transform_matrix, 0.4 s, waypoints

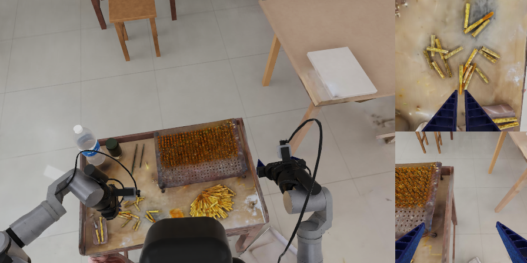R 455 -339 194, 79 11 -60, 13 -99 -1, 103. L 343 243 75, 2 -22 -97, -100 -9 0, 12. Camera 6 -50 1248, 48 -2 -88, -6 -100 -2
right matrix: 0.596 0.127 0.793 0.455 0.072 -0.992 0.106 -0.339 0.800 -0.006 -0.600 0.194; gripper: 0.103
left matrix: 0.084 -0.996 0.019 0.343 -0.971 -0.086 -0.223 0.243 0.224 0.000 -0.975 0.075; gripper: 0.012

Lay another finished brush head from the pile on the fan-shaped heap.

right matrix: 0.597 0.129 0.792 0.455 0.073 -0.992 0.107 -0.339 0.799 -0.006 -0.601 0.194
left matrix: 0.055 -0.998 0.015 0.342 -0.975 -0.057 -0.214 0.259 0.215 -0.003 -0.977 0.064
